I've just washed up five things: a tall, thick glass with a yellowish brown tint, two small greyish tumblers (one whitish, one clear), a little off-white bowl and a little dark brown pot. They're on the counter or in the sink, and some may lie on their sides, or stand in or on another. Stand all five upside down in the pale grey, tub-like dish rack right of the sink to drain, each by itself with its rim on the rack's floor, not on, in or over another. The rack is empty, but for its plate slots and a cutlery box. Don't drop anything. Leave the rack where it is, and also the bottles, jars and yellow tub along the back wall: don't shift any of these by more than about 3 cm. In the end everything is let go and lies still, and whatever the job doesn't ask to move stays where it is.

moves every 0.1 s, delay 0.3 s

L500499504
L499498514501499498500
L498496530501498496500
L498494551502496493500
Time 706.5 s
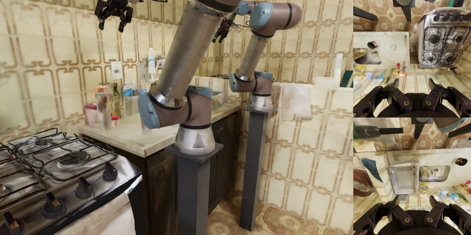C516 R571478661463587532436501423088 L433476483461587530438499422087

L499494574503495490500
L502495597503493487500
L508499619502492485500
L516504639502490483500
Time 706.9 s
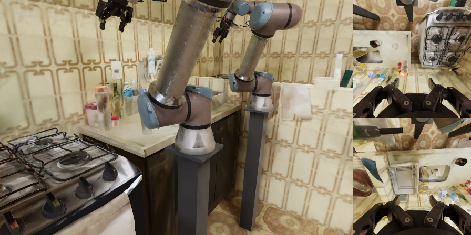C516 R571478661463587532436501423088 L433475487462587530439501421087

L516506612501492487500
L525513625500490486500
L538522638499489485500
L533519612499491488500
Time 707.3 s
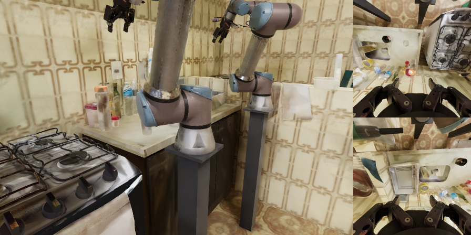C516 R571478661463587532436501423088 L434474516471591530445510417087

L548529629497489486500
L538524595498492490500
L555536615496490488500
L544529587497493491500
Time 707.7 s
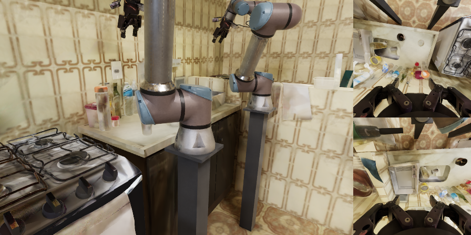C516 R571478661463587532436501423088 L441478546480594528454516413087

L564543608495490490500
L552535582496492492500
L574551601495490491500
L559541576496492493500
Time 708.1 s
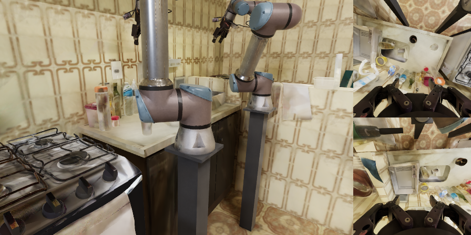C516 R571478661463587532436501423088 L452485571486596524462518409087

L581557592494490492500
L564545570495492494500
L587561583493490493500
L568549561495492495500
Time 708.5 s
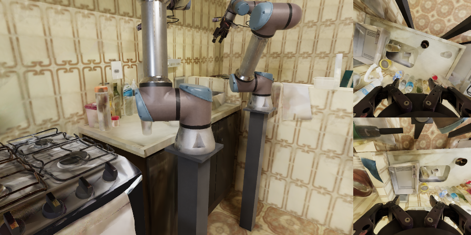C516 R571478661463587532436501423088 L467495593492598520470516406087

L589565570493490495500
L569551552495492496500
L588566558493491496500
L602577559492489496500
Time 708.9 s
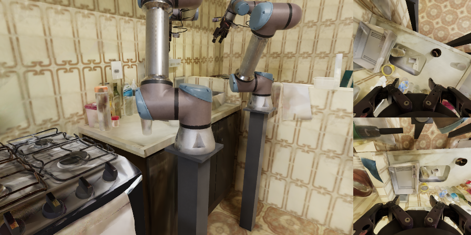C516 R571478661463587532436501423088 L484508611496599515478513403087

L585564546494491497500
L593571544493491497500
L592572537493491498500
L591572532493491498500
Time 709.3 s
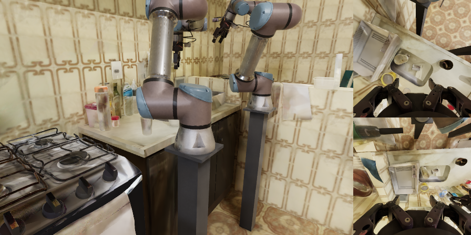C516 R571478661463587532436501423088 L505523625498600509486509401087

L582565525494492499500
L563551517495494499500
L542534510497496500500
L524520506
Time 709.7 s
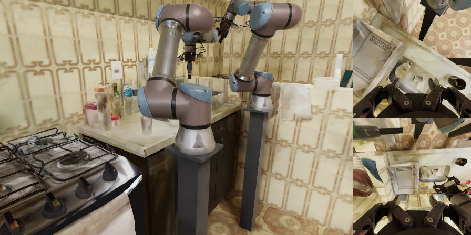C516 R571478661463587532436501423088 L526540635500600503494503400087

L513511503
L506506502
L503503501
L502502500
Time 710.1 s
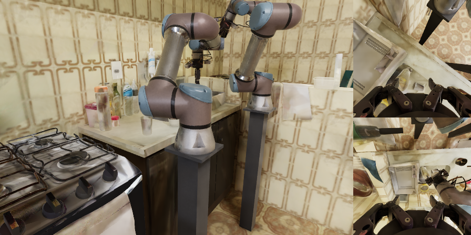C516 R571478661463587532436501423088 L538549638500600500498500400087

hold
hold
hold
L488514511
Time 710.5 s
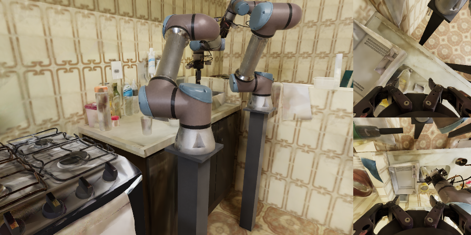C516 R571478661463587532436501423088 L539550638500600500498500400087

L462548534
L434582554
L439575549
L439575544
L457551529
L472533518
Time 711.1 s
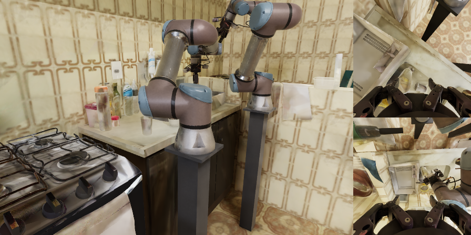C516 R571478661463587532436501423088 L533560645500600500498500400087

L484518510
L492509505
L496504502
L498501501
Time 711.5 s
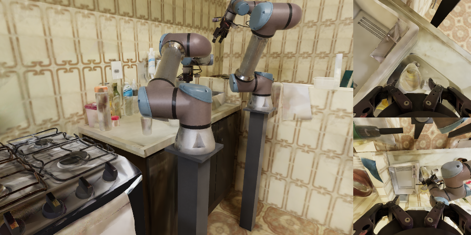C516 R571478661463587532436501423088 L522574653500600500498500400087

hold
hold
L501498499
L501498499
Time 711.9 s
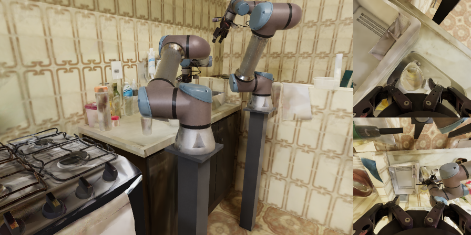C516 R571478661463587532436501423088 L520576654500600500498500400087

L501498499
L501498499
L501497500
L501498500
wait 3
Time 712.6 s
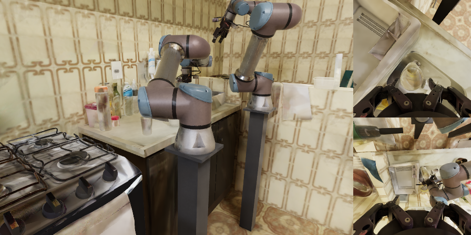C516 R571478661463587532436501423088 L520576654500600500498500400087

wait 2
L500504501
L500507502
L500512503
L501517505
L501521505
L500522505
L500524503
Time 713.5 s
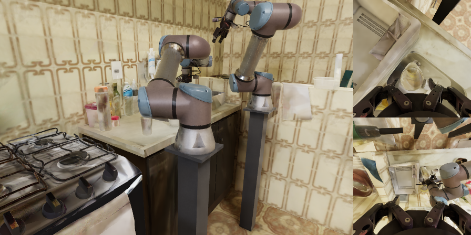C516 R571478661463587532436501423088 L520576654500600500498500400087

L500524502
L500522501
L500521500
L500516500
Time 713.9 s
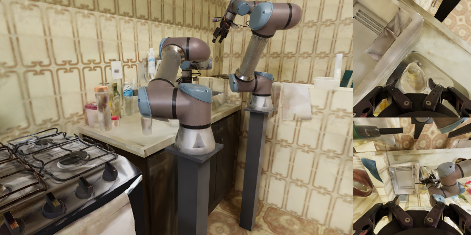C516 R571478661463587532436501423088 L520581655500600500498500400087

L500512500
L500509500
L500507500
L500505500500500500460
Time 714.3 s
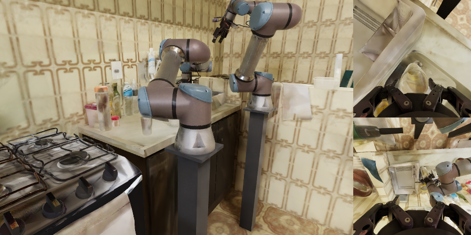C516 R571478661463587532436501423088 L520585655500600500498500400087

L500503499500500500460
L500496499500500500460
L500490499
L500475499500500500460
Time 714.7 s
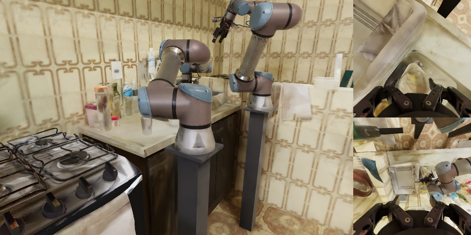C516 R571478661463587532436501423088 L520586655500600500498500400087

L500461500500500500460
L500445500500500500460
L500434501
L500427493
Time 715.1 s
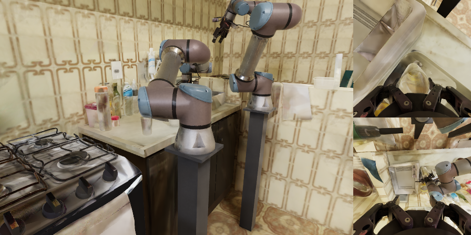C516 R571478661463587532436501423088 L520586655500600499498499400084

L500422487
L500418475503500499490
L499415465504501499490
L499434469504501499490
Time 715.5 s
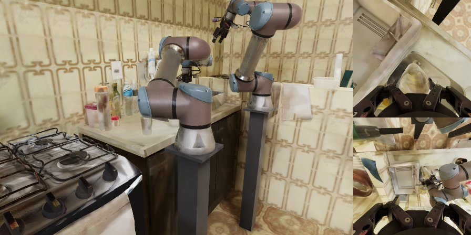C516 R571478661463587532436501423088 L520573654499600499498499400084

L499435463509502498490
L499435459514504498490
L499430452520505497490
L499425447526506496490
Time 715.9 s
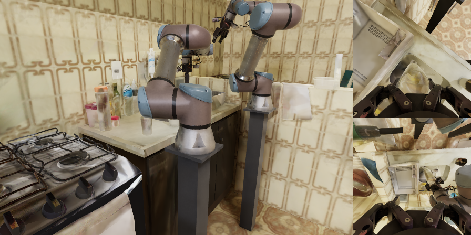C516 R571478661463587532436501423088 L520555648500600501498501400084

L499441457521505497490
L499440455523506496490
L499439453525506496490
L499433448527507496490
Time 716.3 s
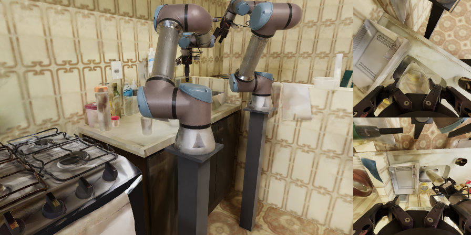C516 R571478661463587532436501423088 L520540637503599515495515401084

L500427444530508495490
L500442455524506496490
L500441454524506496490
L499439452525506496490
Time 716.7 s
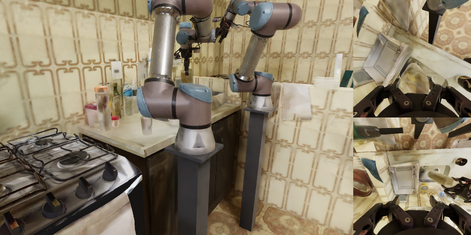C516 R571478661463587532436501423088 L520526626507594534491534407084

L499434447528507496490
L499428442530507496490
L500443454524506497490
L500444454523506497490
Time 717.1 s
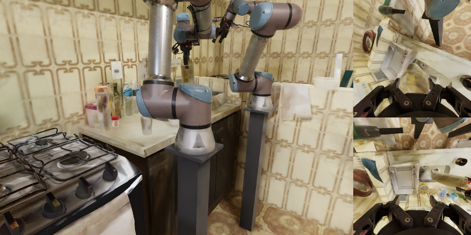C516 R571478661463587532436501423088 L519512615512585552487553416084

L500445454523506496490
L499450459521505497490
L499455464518504497490
L499468475513503498490
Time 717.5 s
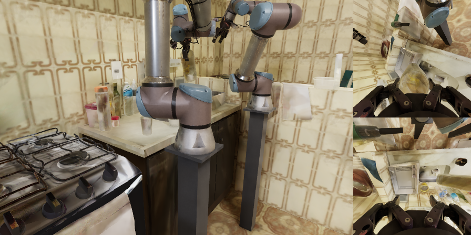C516 R571478661463587532436501423088 L519498603518571568485570430084

L499478484508502499490
L499486491505501499490
L499491495503501499490
L499493497
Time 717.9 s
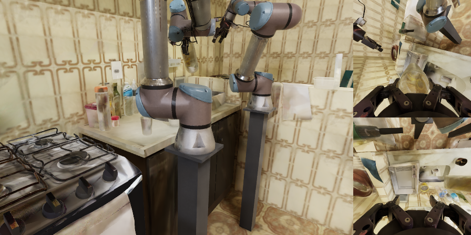C516 R571478661463587532436501423088 L519488594522560577485580442084

L500494499
L500495499
L500497500
hold
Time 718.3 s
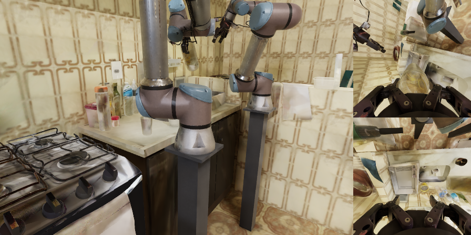C516 R571478661463587532436501423088 L519487593523558578485581444084

hold
hold
hold
R499503500499499500500
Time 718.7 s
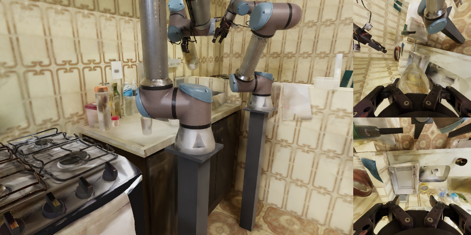C516 R571478661463587532436501423088 L519485593524557579485582445084

R497511499495496499500
R493523497489492498500
R489537494482487497500
R485550489474482496500
R481561483467476496500
R478569474460471497500
R476572465453468499500
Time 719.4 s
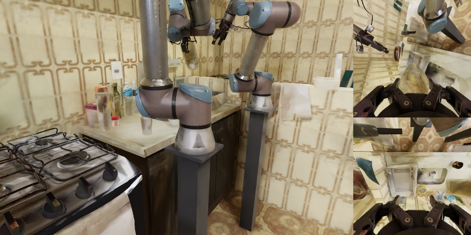C516 R570483660462590523441496420088 L519485593524557579485582445084

R475570455448465502500
R476563448443464505500
R476554443439465508500
R476542441436467511500
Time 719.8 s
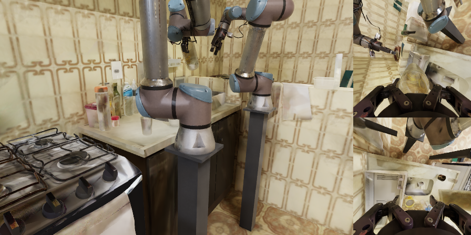C516 R565499655464592485459470414088 L519486593524557578485582445084

R476529444434471514500
R476517450432476515500
R474507459432482516500
R472499470433487515500
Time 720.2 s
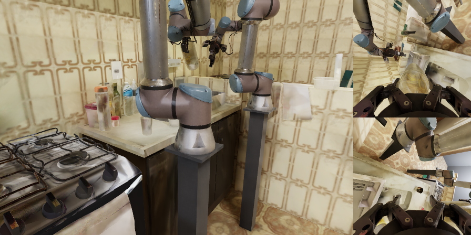C516 R559513641472570434486429431088 L519486593524557578485582445084

R470495482435493513500
R467495494439498511500
R465496504443502508500
R465500511449505505500
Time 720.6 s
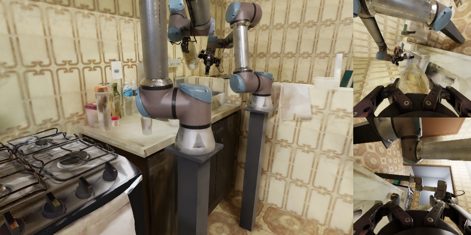C516 R553516630482519404506402480088 L519486593524557578485582445084

R466503516455506503500
R468506517463507501500
R473507516470506499500
R479507513479505499500
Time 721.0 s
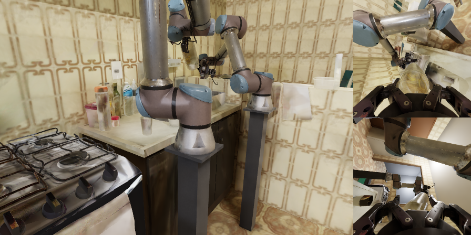C516 R545515630482470406514405528088 L519486593524557578485582445084

R486505509487503499500
R492504506492502499500
R496502503496501500500
R498501501
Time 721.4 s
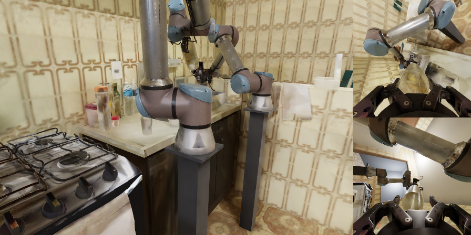C516 R539516633479448418516415550088 L519486593524557578485582445084

hold
hold
hold
hold
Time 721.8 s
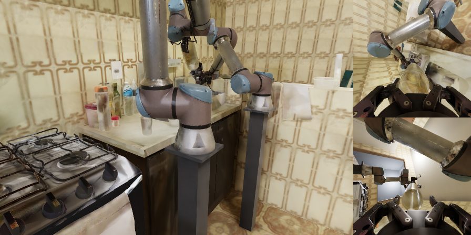C516 R537517634477443421516418555088 L519486593524557578485582445084

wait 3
R498498496
R497496491
R495493486
R494491482
R493489480
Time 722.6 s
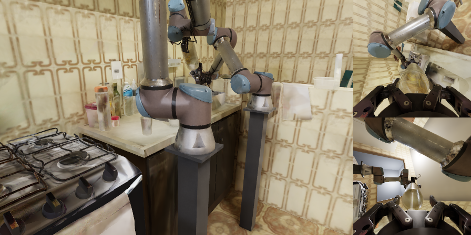C516 R537517634477442422517418555088 L519486593524557578485582445084

R493489480
R493488480
R493487479
R494487480
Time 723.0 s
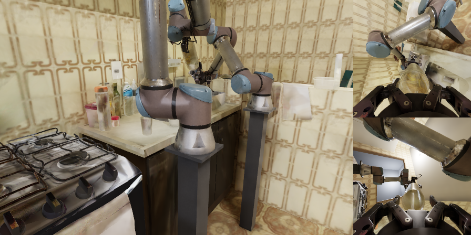C516 R536515631477442422516418555088 L519486593524557578485582445084

R494486480
R495487482
R495487483
R496488484
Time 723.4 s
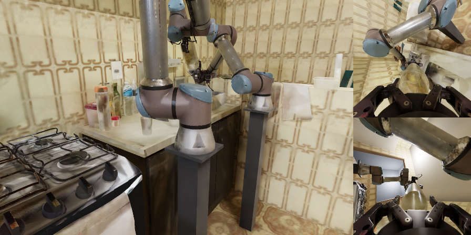C516 R534513626477442422516418555088 L519486593524557578485582445084

R496489485
R496489485
R496489486
R497490487
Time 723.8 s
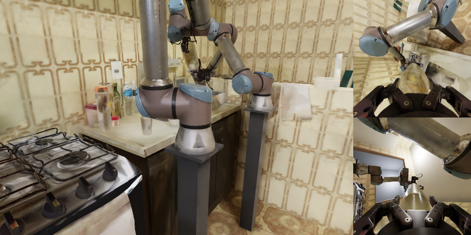C516 R533510622477442422516418555088 L519486593524557578485582445084

R498492489
R499494492
R499496495
R499497497
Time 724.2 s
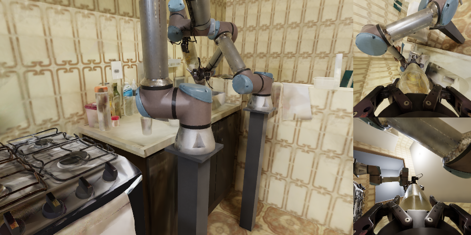C516 R532507618477442422516418555088 L519486593524557578485582445084

R500498499
hold
hold
hold
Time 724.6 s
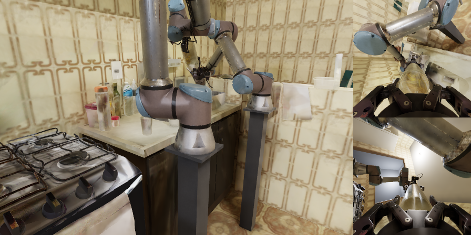C516 R531506617477442422516418555088 L519486593524557578485582445084

R500500500500500499460
R500500500500500499460
R500501500500500499460
hold
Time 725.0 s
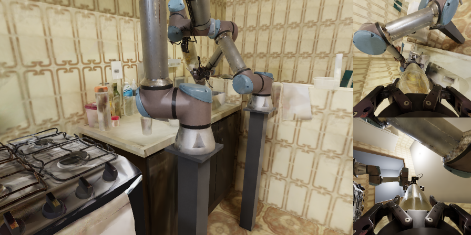C516 R532506617477442422517418555088 L519486593524557578485582445084

R500501500500500500460
R500501500500500500460
R500501500500500500460
hold
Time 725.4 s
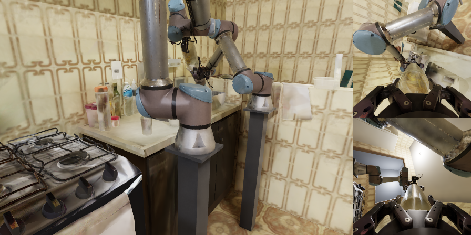C516 R532506617477442422516418555082 L519486593524557578485582445084

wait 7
L500499500500500501514
hold
hold
hold
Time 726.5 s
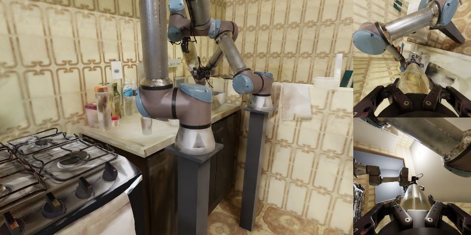C516 R532506617477442422516418555082 L519486593524557578485582445084

hold
hold
hold
hold
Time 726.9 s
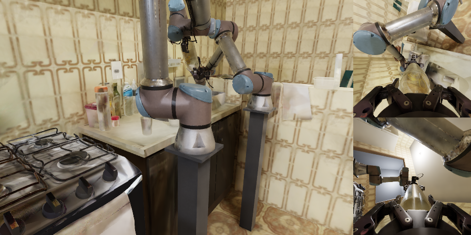C516 R532506617477443422516418555082 L519485593523557579484582445087

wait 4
L499499497
L498497495
L497493489
L495489484
L492479473
L489469464
L488466461
L488465462
